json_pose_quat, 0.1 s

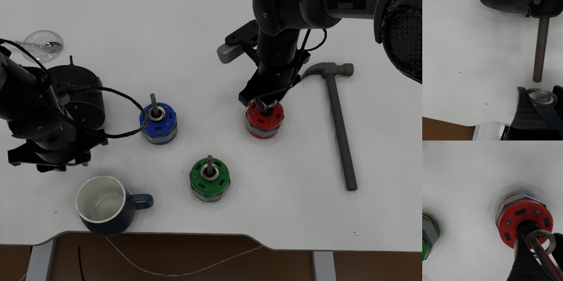R 393 -112 91, 1 -1 -100, 65 -76 1, 31. L 273 227 77, 11 3 -99, 27 -96 0, 31. Camera 4 -7 685, 45 0 -89, 1 -100 1
{"right": {"position": [0.393, -0.112, 0.091], "rotation": [0.003, 0.938, 0.346, 0.001], "gripper": 0.031}, "left": {"position": [0.273, 0.227, 0.077], "rotation": [0.006, -0.989, -0.136, -0.057], "gripper": 0.031}}

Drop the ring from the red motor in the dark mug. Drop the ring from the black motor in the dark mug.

{"right": {"position": [0.391, -0.112, 0.110], "rotation": [-0.001, 0.939, 0.344, -0.004], "gripper": 0.022}, "left": {"position": [0.262, 0.210, 0.112], "rotation": [-0.005, -0.990, -0.120, -0.072], "gripper": 0.020}}
